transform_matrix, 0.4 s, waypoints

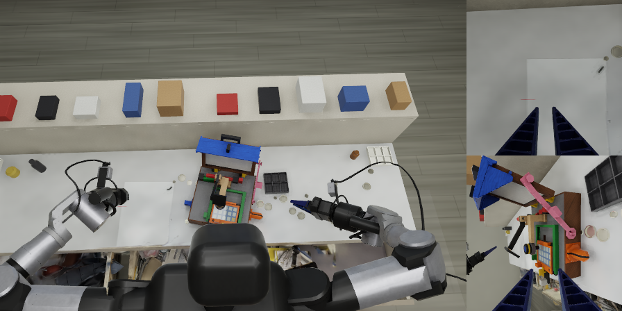R 330 -273 195, 48 76 -44, -10 -45 -89, 29. L 395 377 195, 52 -1 -86, -2 -100 0, 18. Camera -1 -26 1341, 42 -2 -91, -4 -100 1
right matrix: 0.870 -0.101 0.483 0.330 -0.474 -0.447 0.759 -0.273 0.140 -0.889 -0.437 0.195; gripper: 0.029
left matrix: 0.856 -0.018 0.516 0.395 -0.016 -1.000 -0.008 0.377 0.516 -0.001 -0.857 0.195; gripper: 0.018

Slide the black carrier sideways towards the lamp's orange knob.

right matrix: 0.869 -0.094 0.486 0.331 -0.477 -0.425 0.770 -0.281 0.134 -0.900 -0.414 0.195; gripper: 0.030
left matrix: 0.855 -0.032 0.517 0.394 -0.027 -0.999 -0.018 0.377 0.518 0.002 -0.856 0.196; gripper: 0.019
